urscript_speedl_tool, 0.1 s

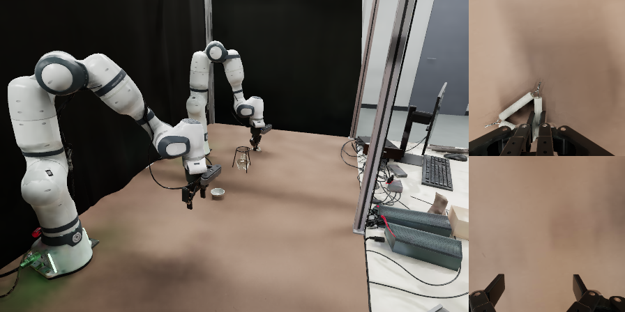R -155 655 1018, 0 100 0, -47 0 -88, 88. L 144 749 1846, 0 100 0, -52 0 -85, 10. Camera 767, 0 40 92, 100 0 0

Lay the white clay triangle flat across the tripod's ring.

speedl(in_tool([0.000, 0.000, 0.000, 0.00, 0.00, 0.00]), a=5) # right
rq_move(0) # right
speedl(in_tool([0.000, 0.002, -0.146, 0.00, 0.00, 0.02]), a=5) # left
rq_move(254) # left
